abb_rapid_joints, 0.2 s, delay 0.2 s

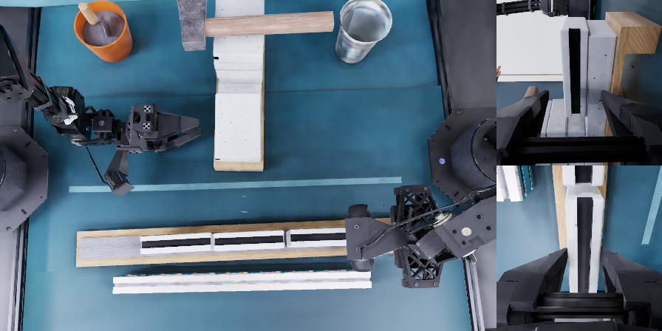R joints 36 -12 45 0 59 36, -136 -267 98, 4 0 -100, 100 -1 4, 30. L joints 24 31 61 26 -92 91, 68 80 85, -5 -100 0, 0 0 -100, 53. Camera -156 -11 847, 20 -1 -98, -4 -100 0
T_ROB_R: MoveAbsJ [35.8,-12.1,44.6,-0.2,58.9,35.9], vmax, fine, tool0;
T_ROB_R: g_MoveTo 29.8;
T_ROB_L: MoveAbsJ [23.6,30.9,61.2,26.3,-92.2,91.1], vmax, fine, tool0;
T_ROB_L: g_MoveTo 53.3;

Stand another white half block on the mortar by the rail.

T_ROB_R: MoveAbsJ [35.8,-12.0,44.5,-0.2,59.0,35.9], vmax, fine, tool0;
T_ROB_R: g_MoveTo 53.6;
T_ROB_L: g_MoveTo 53.9;
